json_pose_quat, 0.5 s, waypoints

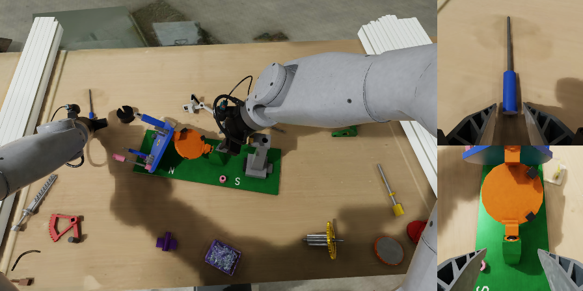R 429 -6 149, 10 47 -88, 97 -23 -1, 50. L 586 410 10, 66 15 -73, 23 -97 1, 26. Camera 101 15 757, 46 -2 -89, -5 -100 0
{"right": {"position": [0.429, -0.006, 0.149], "rotation": [0.157, -0.759, -0.602, -0.193], "gripper": 0.050}, "left": {"position": [0.586, 0.410, 0.010], "rotation": [0.038, -0.924, -0.110, -0.364], "gripper": 0.026}}

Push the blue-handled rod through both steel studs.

{"right": {"rotation": [0.157, -0.759, -0.602, -0.194]}, "left": {"position": [0.587, 0.410, 0.033], "gripper": 0.000}}
